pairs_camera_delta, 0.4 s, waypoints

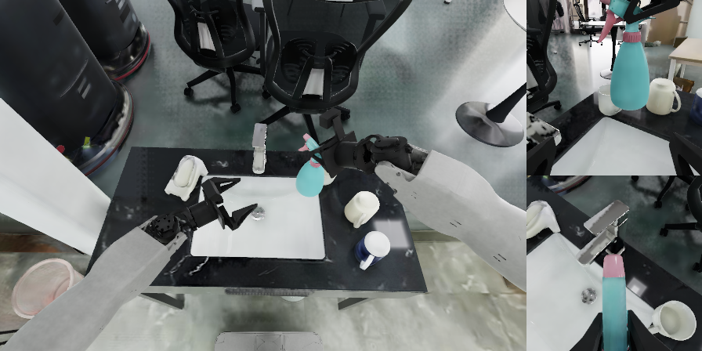R 135 -60 660, -50 -14 86, 77 -53 36, 20. L -49 47 687, 86 -40 33, 51 73 -45, 88. Base. Head 0 58. Camera 814, 2 -53 -85

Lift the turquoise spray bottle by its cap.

R: position x=-60 y=+16 z=-12 rotation rx=-1.0 ry=-2.2 rz=-1.6 grip=-19 | L: position x=+0 y=-1 z=+0 rotation rx=-0.6 ry=+0.1 rz=-0.1 grip=+1 | base forward=+0 left=+0 turn_left=+0.0
